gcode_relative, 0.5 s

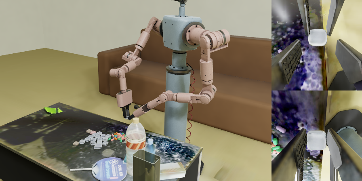R 387 -57 79, -5 14 -99, -80 -60 -4, 32. L 358 -17 82, 46 -62 -63, -81 -59 -1, 52. Camera 939 1679 943, -32 -88 -34, -94 34 0

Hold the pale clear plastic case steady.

T1 G91 G1 X-0.7 Y-0.2 Z0.4 A0.1 B0.2 C0.0 S27.5
T2 G91 G1 X-0.1 Y-3.9 Z-3.5 A0.0 B0.0 C0.0 S52.2
